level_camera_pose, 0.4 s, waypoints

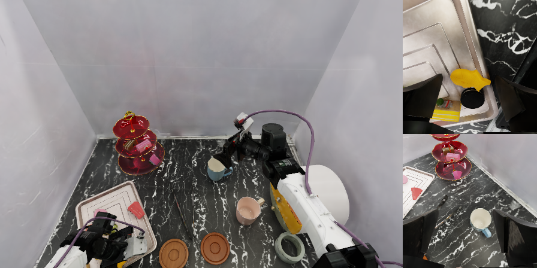R 80 546 475, -77 22 60, 61 1 79, 94. L -291 837 185, 36 93 8, 22 0 -98, 90. Camera 857, 0 71 70, 100 0 0
R520636369423522560561501579094 L427709296536593508522500402090

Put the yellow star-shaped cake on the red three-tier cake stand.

L427709296536593510523501403050
